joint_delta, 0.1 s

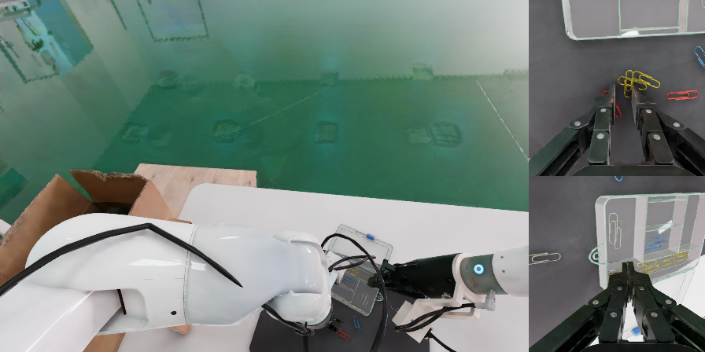R joints 87 -65 -76 35 -76 -59 -78, 485 -94 36, 15 48 -86, 26 83 50, 0. L joints -90 84 92 -77 122 74 -145, 388 23 20, 15 -7 -99, -34 -94 1, 17. Camera 225 20 713, 60 25 -76, 26 -96 -12

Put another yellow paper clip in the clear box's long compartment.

R499500499500499500501500 L501500495500501505503501
